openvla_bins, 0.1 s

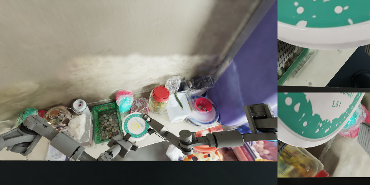R 41 161 814, -48 -22 85, -58 -64 -50, 79. L -58 272 798, 21 9 97, 80 55 -22, 81. Base. Head 0 54. Camera 943, 1 -58 -81

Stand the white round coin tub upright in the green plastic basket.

123 128 128 128 126 124 254 125 129 127 128 125 124 254 128 128 128 128 128
